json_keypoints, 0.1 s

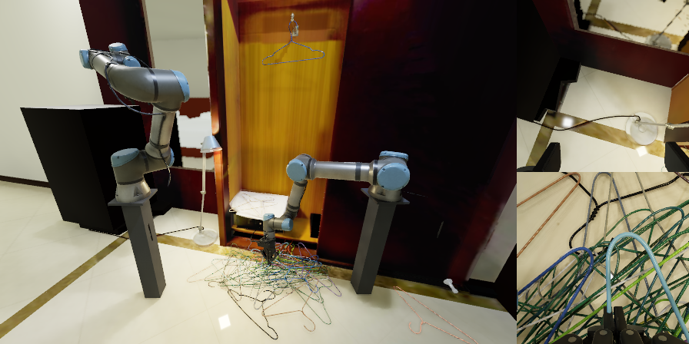R 86 -65 122, -38 0 -92, 51 83 -21, 4. L 380 710 1082, 49 0 -87, 1 -100 0, 88. Camera -946 46 1149, 93 -3 -35, -3 -100 1
{"right": {"points": [131.9, -65.9, 232.5, 79.7, -75.5, 124.2, 92.0, -55.5, 119.2]}, "left": {"points": [321.6, 709.9, 1187.0, 380.6, 656.4, 1082.3, 379.8, 763.9, 1082.2]}}

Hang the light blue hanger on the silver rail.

{"right": {"points": [132.0, -65.0, 249.3, 80.8, -73.3, 140.6, 91.2, -56.3, 136.3]}}
